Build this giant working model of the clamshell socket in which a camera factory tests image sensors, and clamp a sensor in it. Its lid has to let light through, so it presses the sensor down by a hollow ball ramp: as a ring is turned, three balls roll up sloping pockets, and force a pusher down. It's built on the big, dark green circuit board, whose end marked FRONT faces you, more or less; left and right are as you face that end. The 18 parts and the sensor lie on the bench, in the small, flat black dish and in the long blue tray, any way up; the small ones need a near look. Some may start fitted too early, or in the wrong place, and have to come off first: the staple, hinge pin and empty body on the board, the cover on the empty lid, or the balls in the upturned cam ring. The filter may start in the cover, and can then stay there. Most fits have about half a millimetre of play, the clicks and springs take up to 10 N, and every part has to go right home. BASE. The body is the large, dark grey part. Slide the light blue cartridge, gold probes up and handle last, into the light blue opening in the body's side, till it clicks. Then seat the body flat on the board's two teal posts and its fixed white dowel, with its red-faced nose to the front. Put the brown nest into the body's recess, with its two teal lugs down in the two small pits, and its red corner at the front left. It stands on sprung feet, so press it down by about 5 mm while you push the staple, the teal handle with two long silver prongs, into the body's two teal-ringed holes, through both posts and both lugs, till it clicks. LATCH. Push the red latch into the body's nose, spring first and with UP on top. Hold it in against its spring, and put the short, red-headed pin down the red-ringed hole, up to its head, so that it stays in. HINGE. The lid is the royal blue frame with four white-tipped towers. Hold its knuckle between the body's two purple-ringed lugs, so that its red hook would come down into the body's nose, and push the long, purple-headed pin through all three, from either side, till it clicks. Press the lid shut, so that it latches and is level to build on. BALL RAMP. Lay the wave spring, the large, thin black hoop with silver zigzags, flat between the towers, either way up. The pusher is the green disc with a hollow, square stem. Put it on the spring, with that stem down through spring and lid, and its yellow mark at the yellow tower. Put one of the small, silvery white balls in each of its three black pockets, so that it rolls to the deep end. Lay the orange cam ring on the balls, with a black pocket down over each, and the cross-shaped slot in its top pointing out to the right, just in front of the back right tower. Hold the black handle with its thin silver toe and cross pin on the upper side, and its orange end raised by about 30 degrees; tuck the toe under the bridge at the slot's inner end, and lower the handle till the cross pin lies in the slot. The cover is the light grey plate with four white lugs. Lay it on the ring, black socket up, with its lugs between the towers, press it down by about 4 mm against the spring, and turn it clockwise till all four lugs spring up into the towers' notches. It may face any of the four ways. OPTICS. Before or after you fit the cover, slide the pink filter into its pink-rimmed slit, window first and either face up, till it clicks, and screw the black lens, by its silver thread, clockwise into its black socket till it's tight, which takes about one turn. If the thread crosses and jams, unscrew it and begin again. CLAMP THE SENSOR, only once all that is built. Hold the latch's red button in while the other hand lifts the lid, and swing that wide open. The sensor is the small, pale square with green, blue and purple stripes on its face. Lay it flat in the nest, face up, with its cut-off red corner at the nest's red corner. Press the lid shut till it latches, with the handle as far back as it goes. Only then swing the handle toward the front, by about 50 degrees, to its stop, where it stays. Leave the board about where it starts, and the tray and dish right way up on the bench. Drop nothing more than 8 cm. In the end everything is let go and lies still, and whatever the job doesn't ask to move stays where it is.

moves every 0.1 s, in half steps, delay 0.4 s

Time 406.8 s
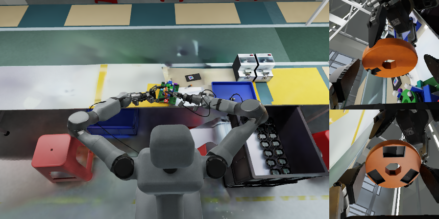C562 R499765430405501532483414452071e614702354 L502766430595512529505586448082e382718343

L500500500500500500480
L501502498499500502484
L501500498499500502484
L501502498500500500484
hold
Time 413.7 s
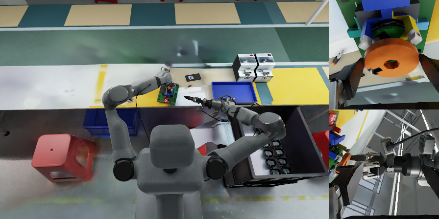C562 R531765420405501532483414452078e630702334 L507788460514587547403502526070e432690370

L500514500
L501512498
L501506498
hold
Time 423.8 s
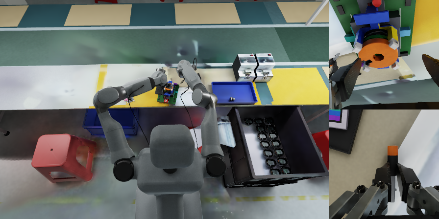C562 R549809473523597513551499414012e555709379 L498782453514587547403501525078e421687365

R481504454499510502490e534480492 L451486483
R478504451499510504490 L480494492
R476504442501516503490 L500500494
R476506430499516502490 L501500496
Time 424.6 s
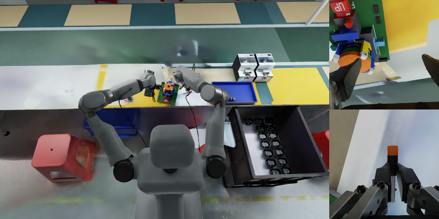C562 R545808454523597509533501406012e566695375 L483778447514587547403501526078e409682356

R484502466499508502490
R490498478502506501490
R493498483502504501490 Le516480497
R492498487 Le518478497
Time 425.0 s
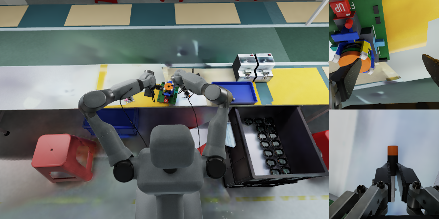C562 R543809445524597506525500403012e570693374 L483778447514587547403501526078e410680356

R495502496
R497506503
R499508504
R499508504
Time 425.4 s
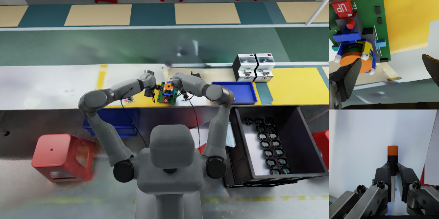C562 R541810439524597505521500402012e571692373 L483778447514587547403501526078e411678355

R498510506 Le516482497
R498508506 Le516480497
R499502504
R498498506
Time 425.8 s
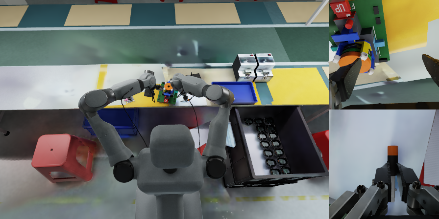C562 R541812439523597505521500402012e571693373 L483778447514587547403501526078e412677355

R498498506
R499498504
R499498504
R499498504
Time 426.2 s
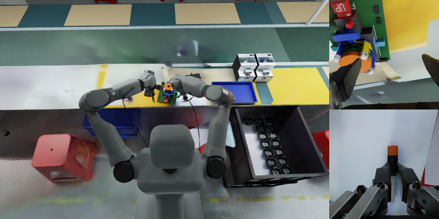C562 R541813439523597505521500402012e571694374 L483778447514587547403501526078e414675355

hold
hold
hold
hold
R500500500500502500514 L500500500500500500460
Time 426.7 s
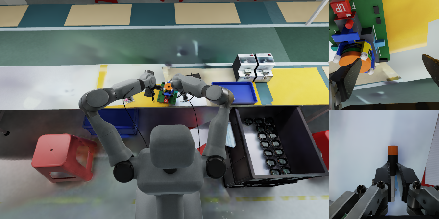C562 R541813440523597505521500402012e571694374 L483778447514587547403501526078e414675355

R500500500500502500508 L500500500500500500460
R498500499500500500505 L500500500500500500461
L500500500500500500480
L500500500500500500491
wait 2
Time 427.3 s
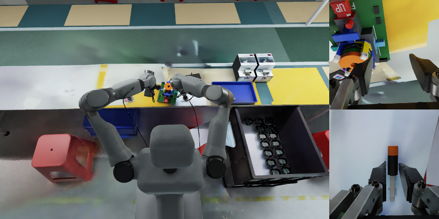C562 R541813440523597506521501402020e571694374 L483778447514587547403501526043e414675355

hold
hold
R494472498 L506498500498490493500
R489442495 L511496499494482486500
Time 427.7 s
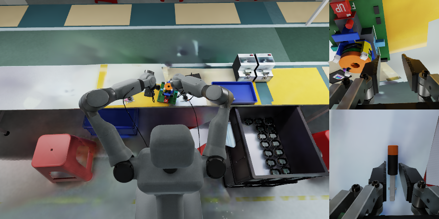C562 R540813440523597506521501402020e571692373 L483778447514587547403501526028e414675355

R485430500 L510494501494484486500
R508440488510498503500 L510494503494482486500
R531448474516496503500 L510496501493480483500
R540452466514496502500 L513496500492482485500
R532452464514494502500e550438447 L513496500492482485500
R535448463516494503500e548434440 L519496500492482485500
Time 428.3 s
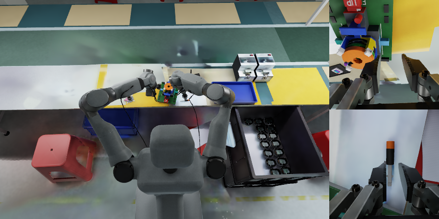C562 R539803439523597507521502402020e572687371 L485777447517588545402511515028e414675355

R542450465515496500500 L517498499492482485500
R540454464514496502500 L519498500492482485500
R540452464516496503500 L521498498490480484500
R538452466516496503500e533446427 L521498500492482487500
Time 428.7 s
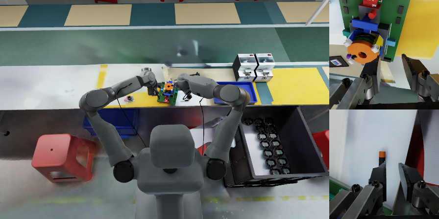C562 R545793433520596519523514404020e585676361 L488776446521588542403523500028e413676355

R536454465516494503500e523442421 L523500499492484487500
R544448466516496501500 L528502498490482484500
R540454464514498502500 L525502500490482486500
R523474480508498500500e509472452 L530502497488480486500
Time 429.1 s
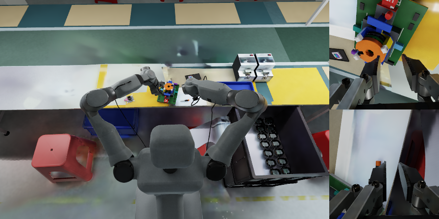C562 R553782427517594531525526407020e597668348 L492775446525588540407533484028e413678356

R509494492e479472481 L539502495485476481500
R506500500 L544506495483474480500
R504500499 L544508495483474480500
L547510496483474480500
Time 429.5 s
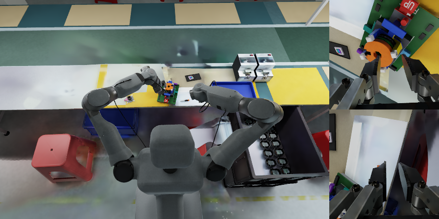C562 R560773421514590541527536411020e603660334 L497775445529588537414541469028e414680358

Re471478493 L545512495483474482500
Re464472493 L546514493481474481500
R506498502 L546514493481474481500
L545516495480474483500
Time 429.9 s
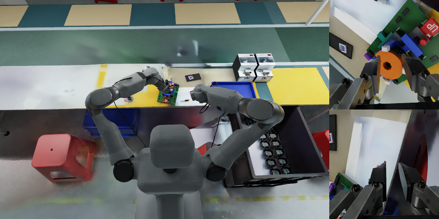C562 R560773420514590541527537411020e600657331 L507777444536587532432548445028e416684361

L546518493480476483500
Re464476493 L545520495481474481500
Re459472491 L543524497478474483500
R506496502 L542528494478476485500
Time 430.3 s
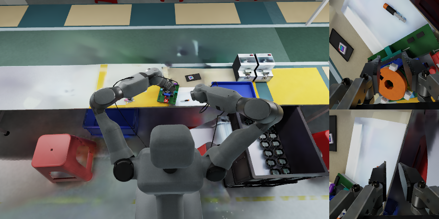C562 R561773420515590541528536411020e597654331 L515779443541587528448547429028e419688364

L541528496478474483500
L539532495478474485500
Re468480494 L535534494476476484500
Re464480495 L535536494476476484500
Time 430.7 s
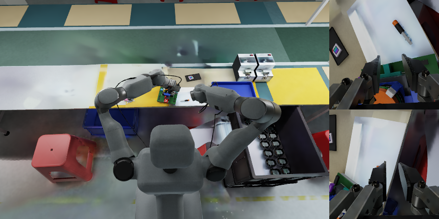C562 R561773420515590541528536411020e593652330 L524783442547585523469540414028e421695368

R504498501 L530540499475474486500
L526540496477476486500
L520536498480480490500
Re476488497 L513532498483486493500
